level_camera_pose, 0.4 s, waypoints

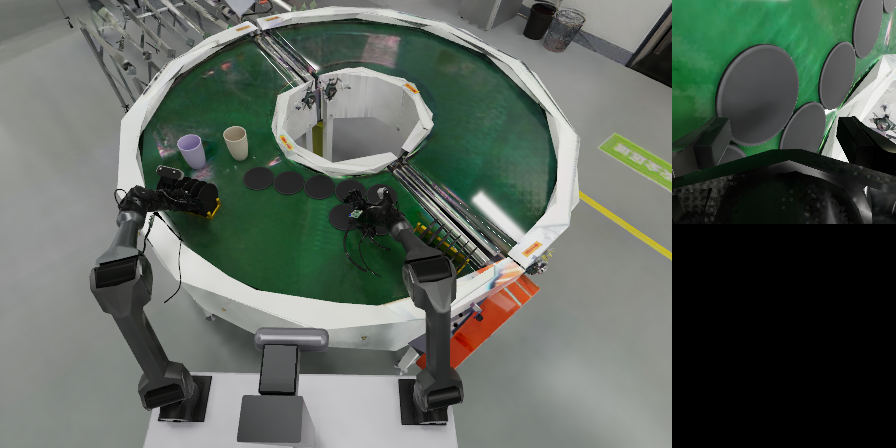R 84 940 684, -41 70 58, -43 -71 55, 83. L -415 885 682, 27 74 62, -95 9 31, 17. Camera 1011, 2 83 56, 100 -3 0
R521735421459570558457429555083 L396721421527574562405509531017

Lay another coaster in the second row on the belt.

R524725416460570560457428555084 L396721421527574562405509531016
